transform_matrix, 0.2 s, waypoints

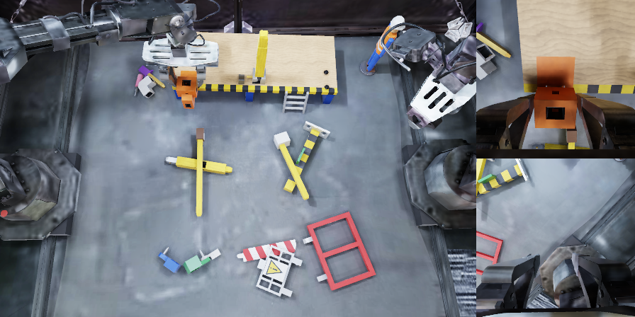R 87 -325 212, 0 0 -100, 63 -78 0, 39. L 239 122 85, 0 0 -100, -4 -100 0, 43. Camera -177 20 787, 31 -1 -95, -3 -100 0
right matrix: 0.776 0.631 0.003 0.087 0.631 -0.776 0.000 -0.325 0.002 0.002 -1.000 0.212; gripper: 0.039
left matrix: 0.999 -0.042 0.005 0.239 -0.042 -0.999 -0.004 0.122 0.005 0.003 -1.000 0.085; gripper: 0.043

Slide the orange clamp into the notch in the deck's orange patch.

left matrix: 0.999 -0.040 0.000 0.242 -0.040 -0.999 -0.005 0.122 0.001 0.005 -1.000 0.084; gripper: 0.000
